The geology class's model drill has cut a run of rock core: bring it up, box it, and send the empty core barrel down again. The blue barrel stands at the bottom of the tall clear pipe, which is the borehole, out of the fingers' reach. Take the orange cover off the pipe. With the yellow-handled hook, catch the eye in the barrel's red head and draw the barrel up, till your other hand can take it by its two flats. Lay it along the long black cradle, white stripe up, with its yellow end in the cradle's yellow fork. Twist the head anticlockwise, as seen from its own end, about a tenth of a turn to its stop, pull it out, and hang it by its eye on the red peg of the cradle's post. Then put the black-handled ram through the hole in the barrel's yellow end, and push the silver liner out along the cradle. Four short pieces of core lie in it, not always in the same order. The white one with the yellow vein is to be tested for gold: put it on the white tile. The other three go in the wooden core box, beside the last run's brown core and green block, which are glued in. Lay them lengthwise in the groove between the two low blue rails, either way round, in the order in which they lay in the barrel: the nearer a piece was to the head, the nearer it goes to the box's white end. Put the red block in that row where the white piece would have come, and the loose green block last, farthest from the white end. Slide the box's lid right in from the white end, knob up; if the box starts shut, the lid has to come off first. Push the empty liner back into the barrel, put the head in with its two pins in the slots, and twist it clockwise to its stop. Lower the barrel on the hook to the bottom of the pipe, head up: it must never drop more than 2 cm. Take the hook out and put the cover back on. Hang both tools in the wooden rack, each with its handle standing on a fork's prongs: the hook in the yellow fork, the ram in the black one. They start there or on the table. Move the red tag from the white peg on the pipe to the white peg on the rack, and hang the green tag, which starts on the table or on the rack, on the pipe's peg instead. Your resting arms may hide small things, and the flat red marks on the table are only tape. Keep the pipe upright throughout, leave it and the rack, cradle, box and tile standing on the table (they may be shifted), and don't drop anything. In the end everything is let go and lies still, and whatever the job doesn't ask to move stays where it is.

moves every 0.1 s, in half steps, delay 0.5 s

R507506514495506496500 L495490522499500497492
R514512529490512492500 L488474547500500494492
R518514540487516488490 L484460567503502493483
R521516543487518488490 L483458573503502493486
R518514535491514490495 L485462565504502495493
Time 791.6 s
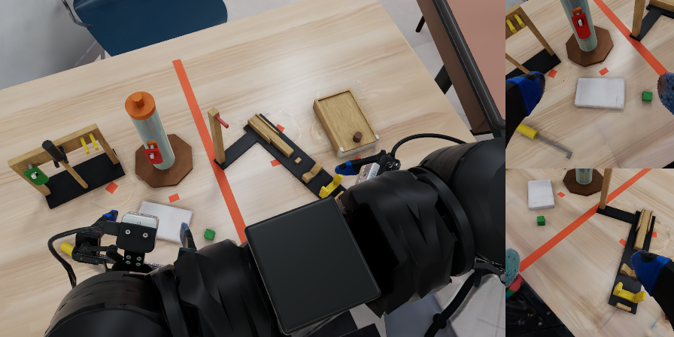C565 R527661312420545539543499590094e590606252 L456657302504548588598516486095e466617205

R519514538489516489493 L487464564502502494486
R523518544486520488493e505518526 L484468567499502493487
R520514541491516490500e506516528 L483468562502502494493
R520516536489512489492 L482466562502502494486
R526522538486516488493 L485468565499502491486
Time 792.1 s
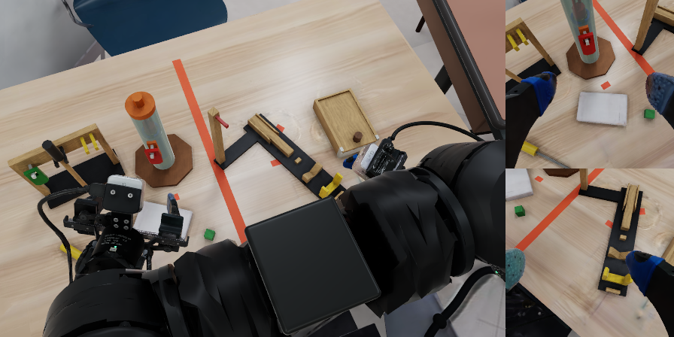C565 R532665319429556542554504584085e589609254 L453653313508551586599509486075e461625214

R523518539489516489500 L482464562502502494493
R522522541488518487492 L486468555502500494491
R525528545483522484493 L490470556499500491492
R528526552481524484490 L496476537500500494495
R530524555481524484493 L498484516
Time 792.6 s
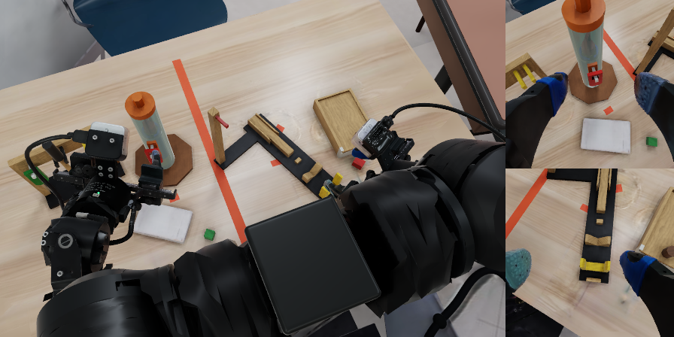C565 R537669328441567545566508575074e590613259 L450648328513552584599502483052e454634230

R529524557483524484489 L503496503
R528524552483522484492 L501496503
R517516533489514489500 L503496503
R515512528492512493493 L501494503
R516516524489512491493 L502496501
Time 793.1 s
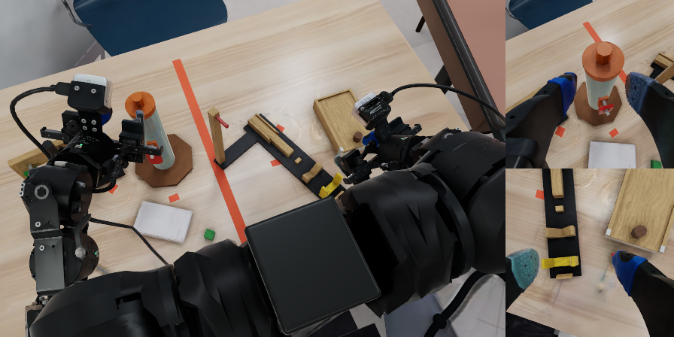C565 R544675339460581543580508559061e588621268 L446642339516552584598498483041e449636244

R517514528490514492500 L499496502
R514512523492510493500
R512508513493506495500
R509508510495506496495
R507508509495506496495
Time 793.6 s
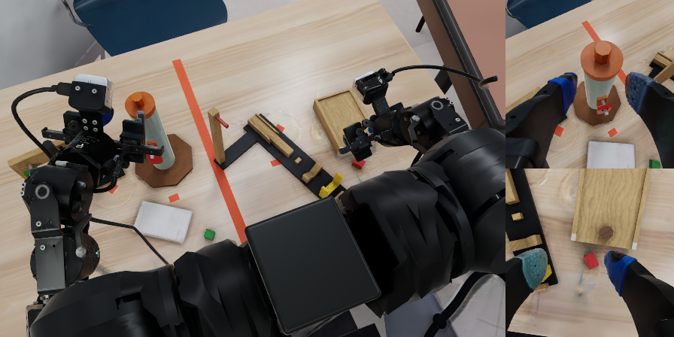C565 R550679348475589538589505545047e585626279 L447643339516553583598497483040e449636244

R506508511495506496500
R506506511495506496500
R506508511495506496500
R505506509495504496500
R502504501
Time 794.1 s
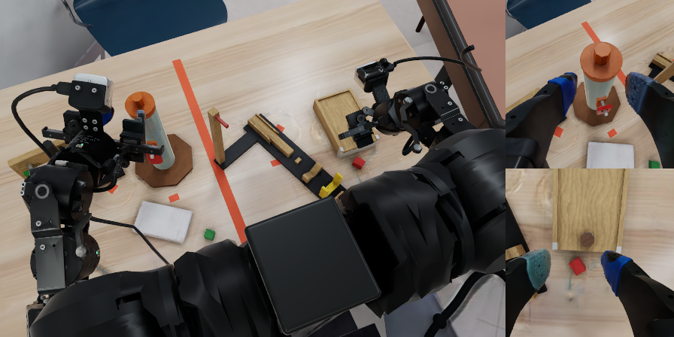C565 R553681353482592535592503538042e582628285 L447643339516552584598497483040e449636244

hold
hold
hold
hold
hold
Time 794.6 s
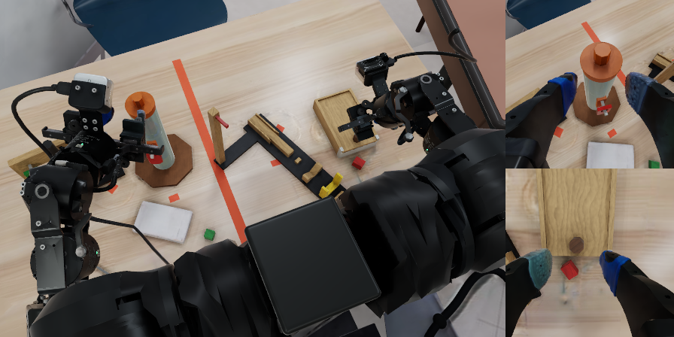C565 R555682356487594532594501534041e581629289 L447643339516552584598497483040e449636244

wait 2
R496518500 L505504515502502501500
R493532501 L508508527
R494526500 L506508522
R499520504 L503508519
R500520504 L501512518
R497522501501498503500 L503512519
R498518499 L503510514
R499512502 L502508512
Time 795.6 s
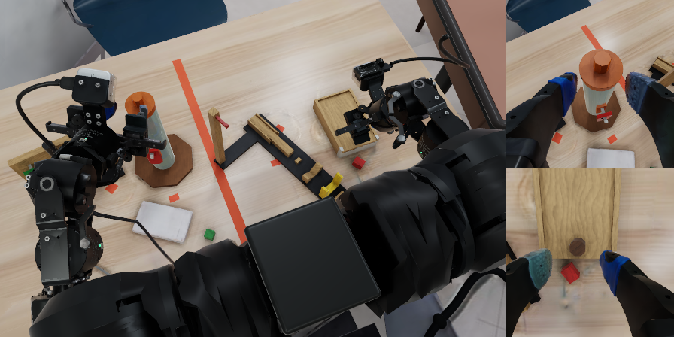C565 R554686355488594531594501533041e579630289 L448643342517552584598497482040e450637247

R499512502 L502508512
R497512501 L504508512
R497514501 L504508512
R497510501 L503508510
R499504502 L500506504
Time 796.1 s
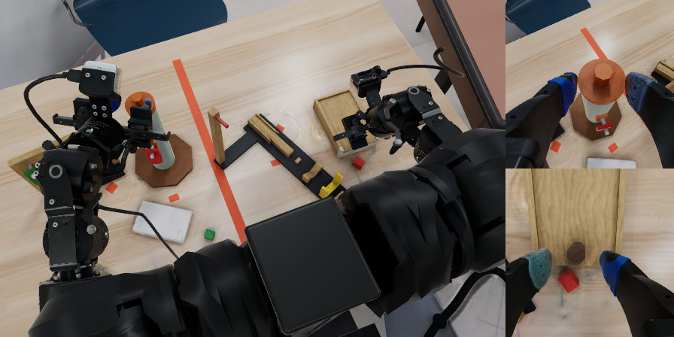C565 R554691355487594532594502534041e578631289 L448645346517551584598497482040e450637250

hold
R499500502500498500460 L500502500502500501460
R497498503500498500460 L500502500502500501460
R499498502500498500476 L501502498499500502475
R499498502502500501485 L499504497497500501484
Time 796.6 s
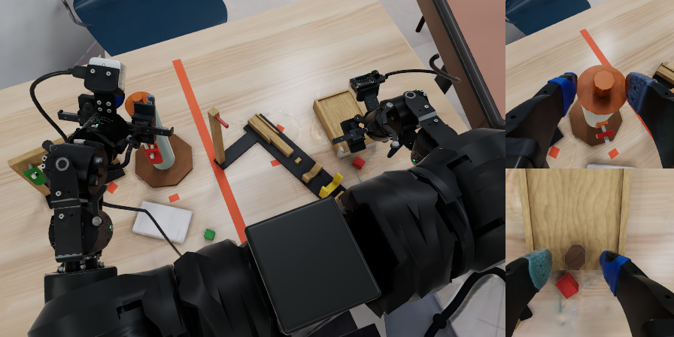C565 R554694355487594532594502534041e577632289 L449647349517551584598497482040e451637252

R499500502500500500485 L499504497500500500484
R499500502500500500485 L498502499500500500484
hold
hold
hold
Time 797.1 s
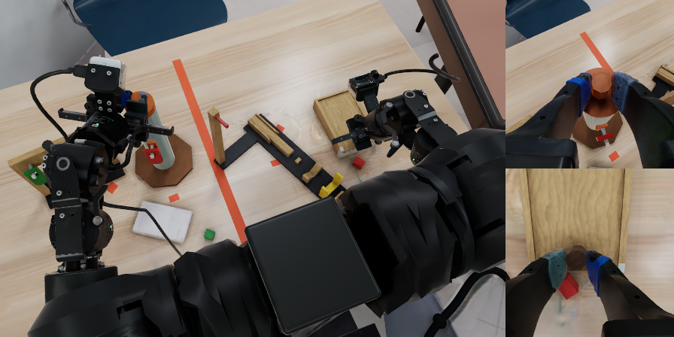C565 R554694355487594531594502534016e576632290 L449646349517550585598498482016e451637252

hold
R504498495500500500508 L494486498
R508496490 L489470496
R514498476 L506462474
R521500465 L521458454503500503490
R516500466 L530468452
R515498467 L538480453
R516498466 L544490449504504500490
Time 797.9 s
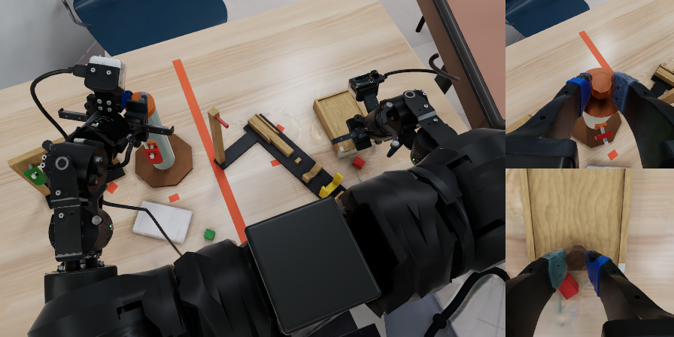C565 R554694355487594531594502534016e577632289 L449646349518552584598496482016e451637252

R518500466 L546498450
R515498467 L541520467
R515498467 L543540483
R515498469 L548556487
R513498479 L533540492
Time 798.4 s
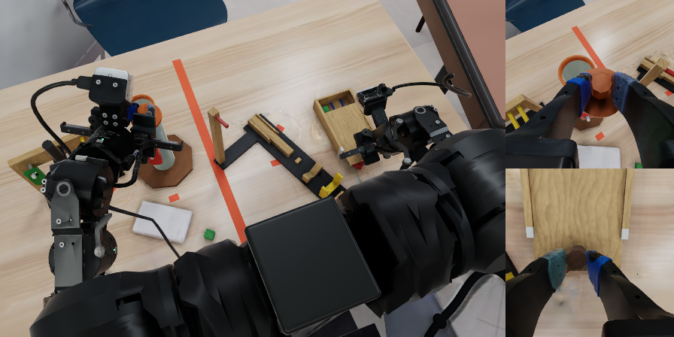C565 R557694347486594531594502535016e581630283 L455641338518552583598497481016e452637245

R513498477 L531542493499502497490
R515498469 L531550497
R517500464 L540564492
R511500478 L524538494
R507500483500502500490 L526536495
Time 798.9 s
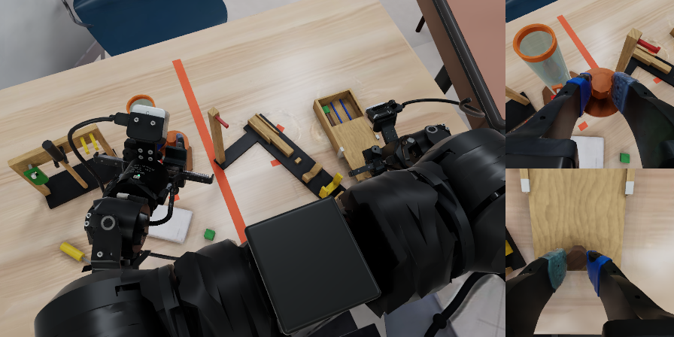C565 R560694339486594531594502535016e584627276 L465649331518552584598498480016e459637234

R508500480 L529544499504502500490
R510500474 L540562492
R506498485 L526538495
R505498483 L527538496
R510500476 L529546499
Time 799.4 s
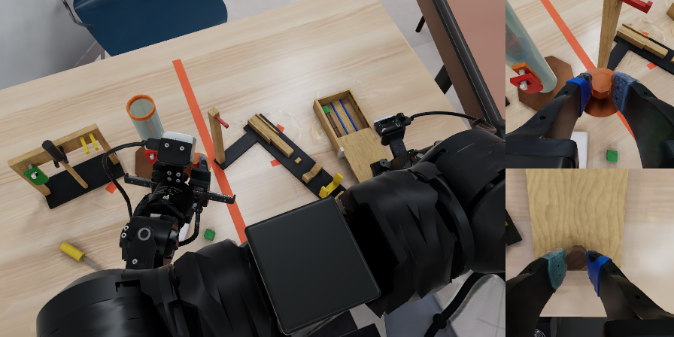C565 R562694333487594531594502535016e586624271 L471662329519553583598498479016e463637231

R512500470 L539562494501502498490
R507500481 L525538497
R507500483 L522534500
R507498483 L519534506
R508500480 L525540502
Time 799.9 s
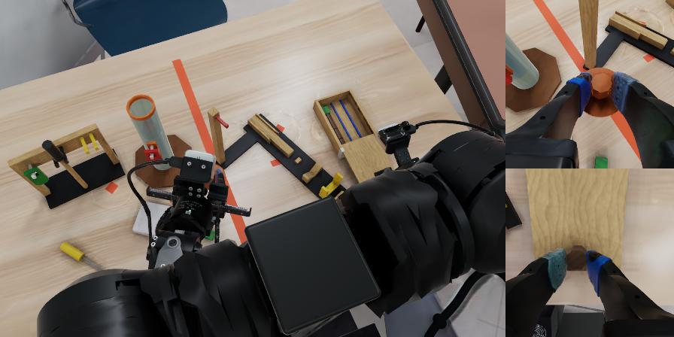C565 R564694328487594531594502535016e587622267 L478674328519552583598498478016e467638231

R505498487 L518528503503502499490
R503498493 L510520506e493506517
L505516509e489504517
L503514508
L500512506
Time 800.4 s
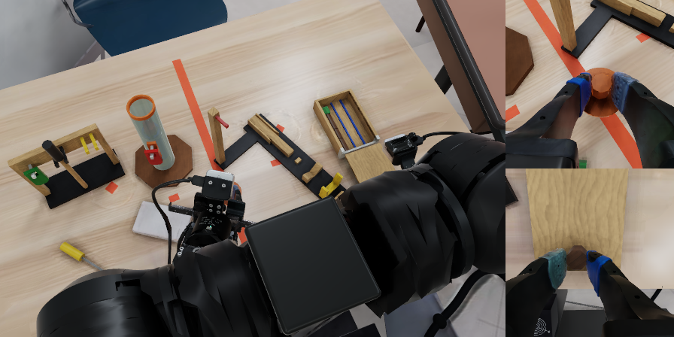C565 R566694324487594531594502534016e588619264 L484687326520553583597497478016e470639233

L500506506
L501504507
L503504508
L503506508
L501500507
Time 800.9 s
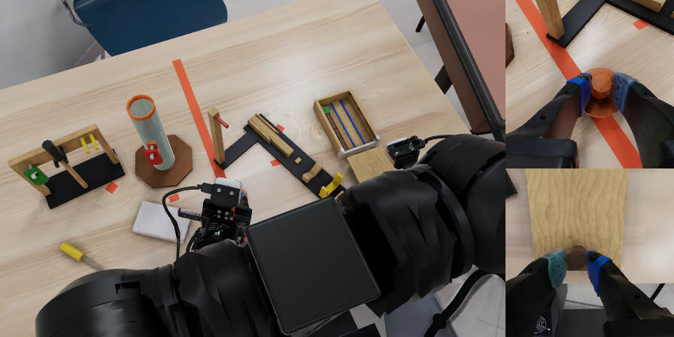C565 R566694322487594531594502534016e588618262 L486693326521553582597497477016e471640236

L502498505e488500508
L502498505e489500506
L500496504
L499496504
L499496504
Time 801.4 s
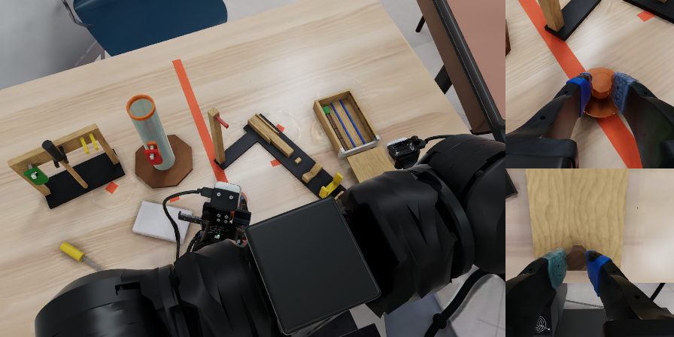C565 R566694322487594531594502534016e588618262 L486696326521552583597497477016e471641238

L497496503
L497496503
hold
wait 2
R513486499 L502500501500500500505
R527472498502498501490
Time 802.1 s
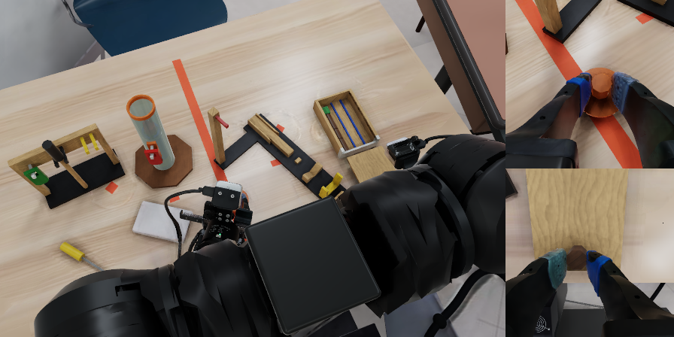C565 R566694322487594531594502534016e588618262 L487696327521551583597497477016e470641238

R550470499 L502498501500500500514
R565476500 L502498501500500500513
R575480500 L500500500500500500508
R558488500
R546510521 L500500500500500500511
R540530540500498500490 L500500500500500500511
R544534552 L500500500500500500506e488500504
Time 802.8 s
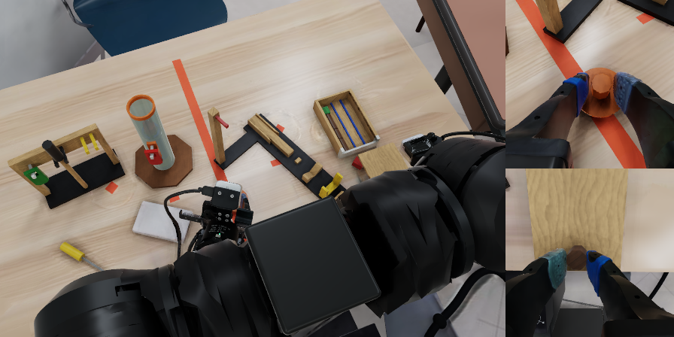C565 R573689322485593532594503535016e591613261 L487696327521551583597497477024e470641238

R526544528 L488476487e474492479
R512552507 L474452472498500499500
R502536494 L481464477
R501522496 L468480478491490494500
R499516502 L446484474483482493500
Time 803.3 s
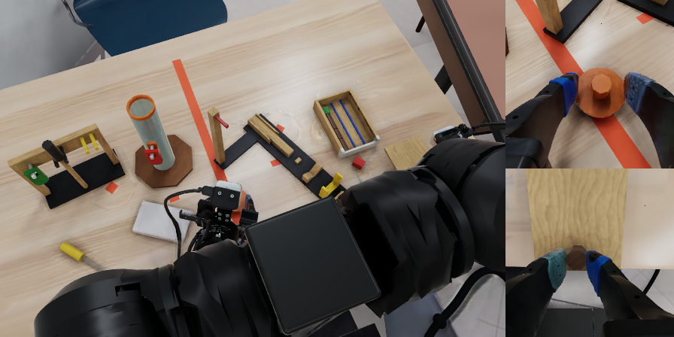C565 R586691327486593533593502536016e593611264 L487696327521551583597497477039e469641238

R499514502 L445482476485482494500
R501510498 L444488478486482492500
R500504500 L436498476482480491500
L439502480483484493500
L443500481483484493500
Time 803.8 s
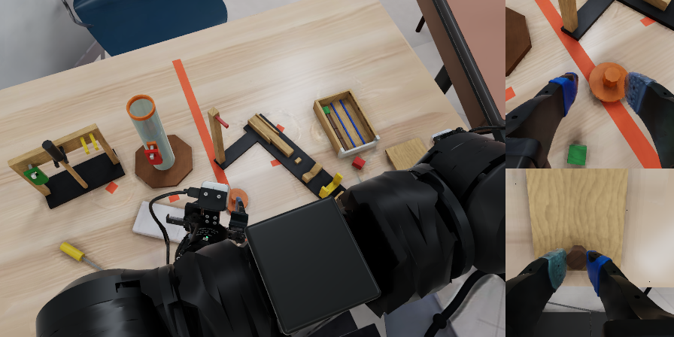C565 R588699329486593533593502536016e592616270 L480690322519555581598494481039e464638232

L435500478480480492500
L440500482483482493500
L440500484485482494500
L434500482482480491500
L434498486483482493500
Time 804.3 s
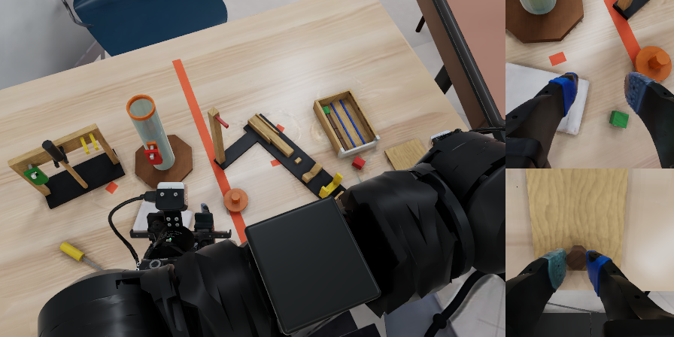C565 R588700329486594533593502536016e591617270 L465689316510566574599486499039e460635227

L434498486483482493500
L432502481481478493500
L444502484485482494500
L448502485481480493500
L442504483476476490500
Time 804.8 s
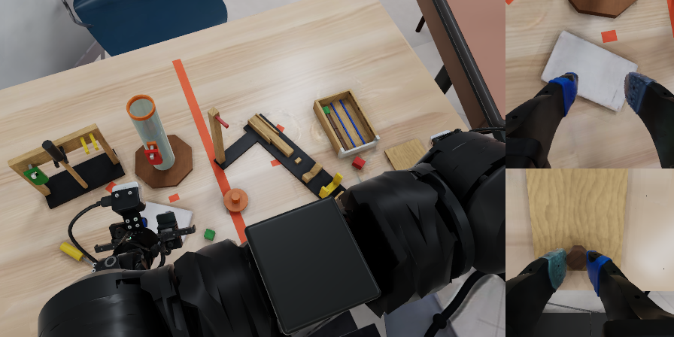C565 R588700329486594532593502536016e591617270 L450690310504577563596480518039e456633226

L436500487476472490500
L442500488476472490500
L448500490477472488500
L451500489475472488500
L454502490474472490500
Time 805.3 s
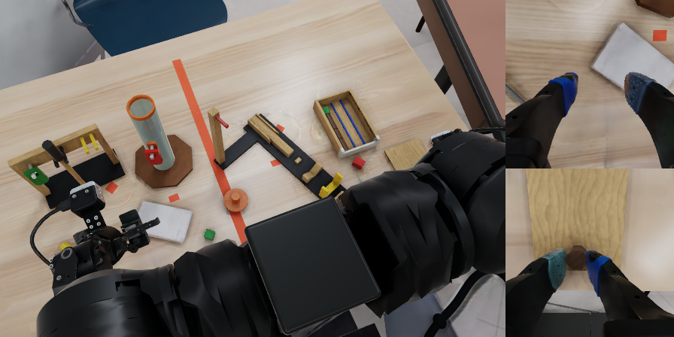C565 R588700329486594532593502536016e591617270 L436690304500587550590478537039e451632229

L458502492474472490500
L460502492475474488500
L463502491478476489500
L473500493485482494500
L479502494485486494500
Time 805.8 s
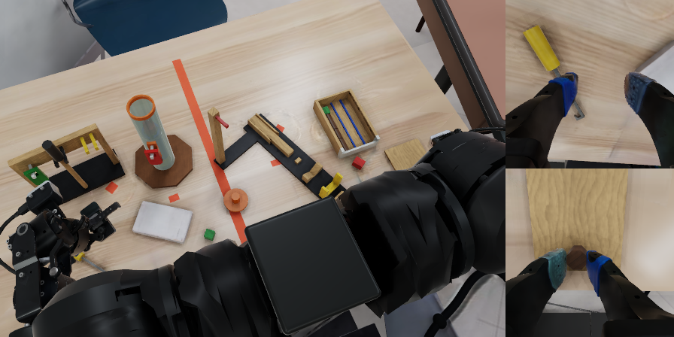C565 R588700329486594532593502536016e591617270 L423690299499596528576482563039e446632237

L481502493485486494500
L480500496487486495500
L483502495489488496500
L488502497493492497500
L491502496491492496500
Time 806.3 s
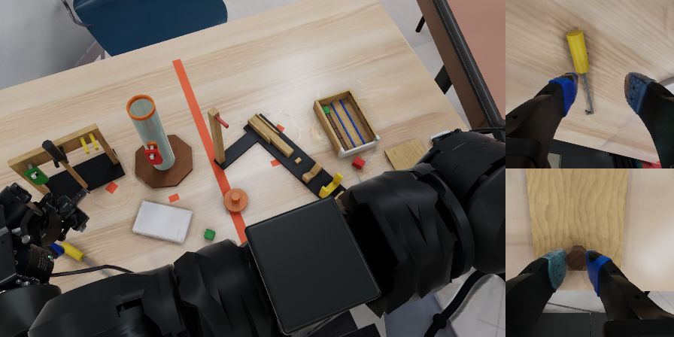C565 R588700329486594532593502536016e591617270 L415690297504599511560489579039e441631247

L489502496489488496500e483484521
L488500497489488496500e483482521
L487500495492494499500
L494500498
hold
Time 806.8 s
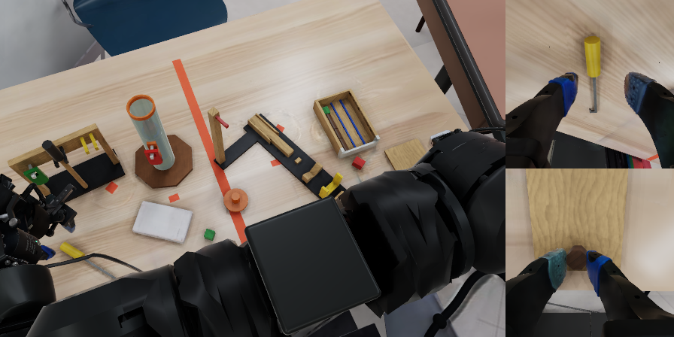C565 R588700329486594532593502536016e591617270 L412690295507600502552495585039e439630252

hold
hold
L505518498
L508532501
L510526502501500498500
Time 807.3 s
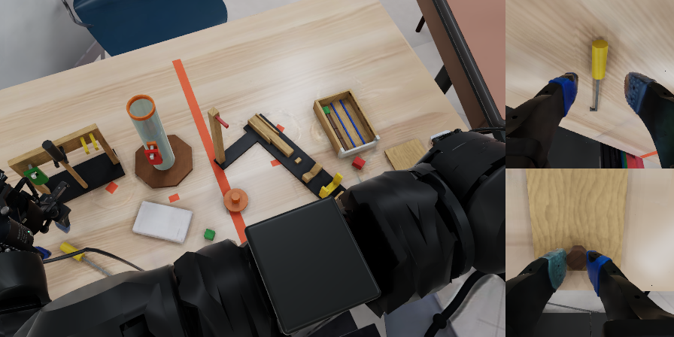C565 R588700329486594532593502536016e591617270 L410691295509600497548499588039e437628256

L510522502
L504524501
L508524501
L507518503
L505514504
L505514504
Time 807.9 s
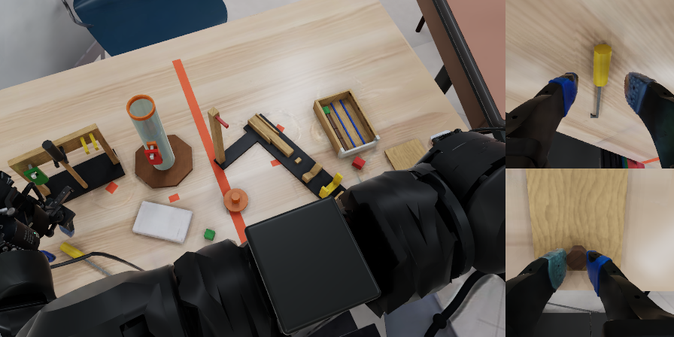C565 R588700329486594532593502536016e591617270 L411694294509600496547500588039e438628257

L505514504
L506516502
L507512505
L506506502
L505502504
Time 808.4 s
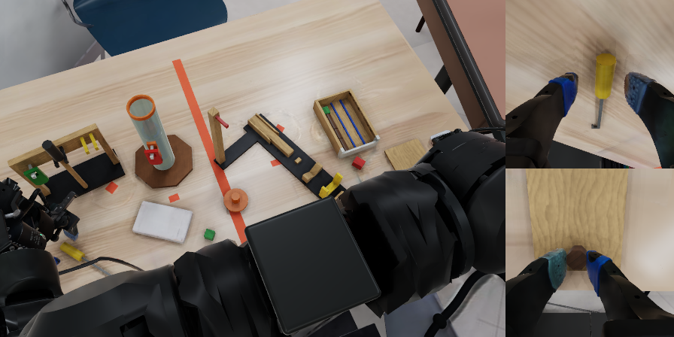C565 R588700329486594532593502536016e591617270 L411699293508600496547500588039e439629259

L505502504501500498461
L503502503501500498461
L504500506501500498476
L503500503500500500485
L503500503500500500485
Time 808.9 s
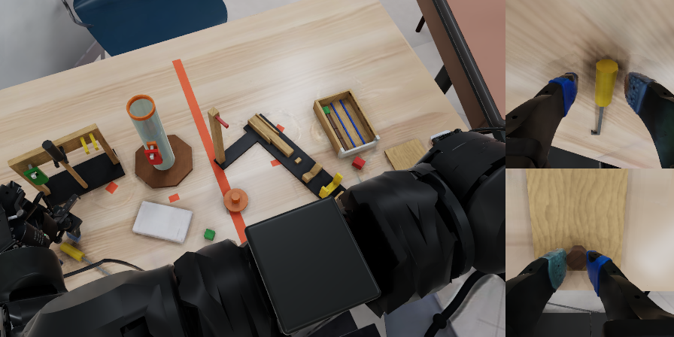C565 R588700329486594532593502536016e591617270 L411702293509600496547500588039e440630260

L502502501500500500485
hold
hold
hold
hold
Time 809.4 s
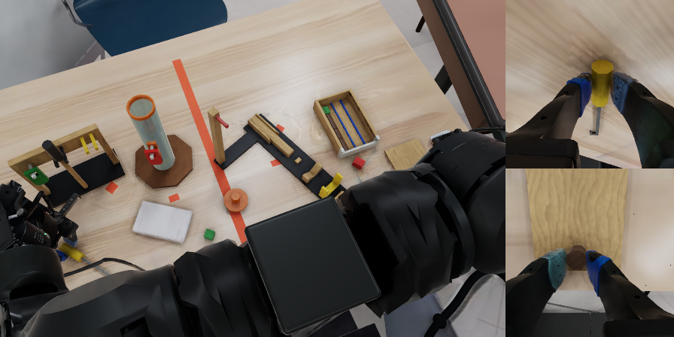C565 R588700329486594532593502536016e591617270 L411702294509599496547499588016e440629260

R498502499500500500505 L500470496
L499440491
R498502499500500500514 L500426500507504503490
R498500499500500500511 L507428509513510505490
R501500498500500500506 L516432513516512504490
R503500499500500500510 L520438521519514507490
R502500501500502500510 L526440528524518510490
R502498501501502498505 L522458520519516506490e489488474
R499468502502500501500 L522454520519516507490e487484473
R499438504 L526442528523520512490
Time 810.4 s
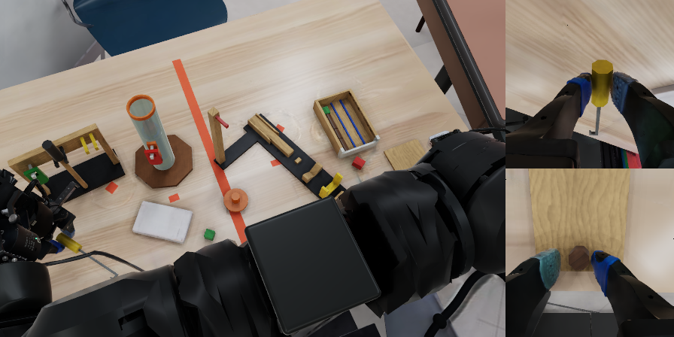C565 R587700329486594532593502536027e591617270 L415689296509600501551495586015e437628252

R466420510508490507509 L542434536530524510490
R428418512516482515509 L538434535530524512490
R411420507516478519512 L540432535530524512490
R411420507515480521508 L540432535530524510490
R409424511517480522509 L542432536530524510490
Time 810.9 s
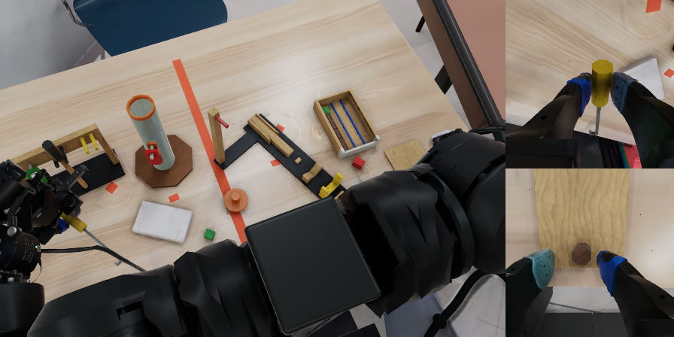C565 R587697329485593533594503535036e592616269 L421677303505598519563482576015e436626245

R406426514517478522506 L542432534530522510490
R414442511516480519500 L535440531526520510490
R425456509515484517500 L528448526522518509490
R432464507513486516500 L524452527520516508490
R453476505509490510500 L517468517513510505490
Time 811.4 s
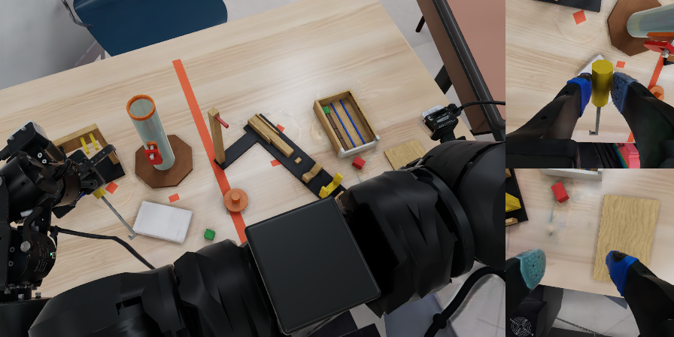C565 R570677332467585540587510549053e594608263 L431661314504590544579470554016e436627242

R453476505509488510500 L517468516516510504490
R439472508512486513500 L525462519519514506490
R427466509513484516500 L530456523520516508490
R455478505509488510500 L518472514513510505490
R457478506509488510500 L517470516513510505490
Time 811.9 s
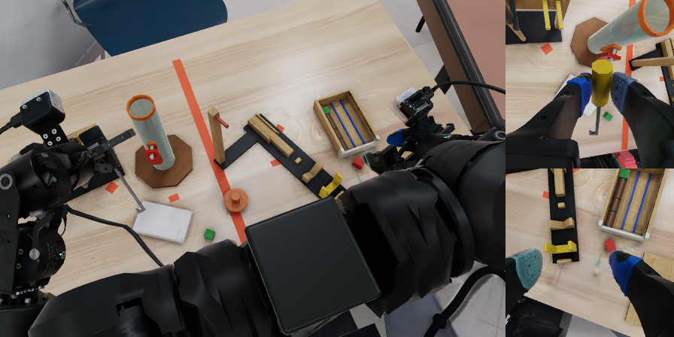C565 R553666334450575544578516561057e594608263 L439649322506580559587467536016e437627243

R443472507510486513500 L522462520517512507490
R432466509513484516500 L529452525520516508490
R430466508515484517500 L527454524520516508490
R430466508515482517500 L525454523520516508490
R430464508515482517500 L525454523520516508490
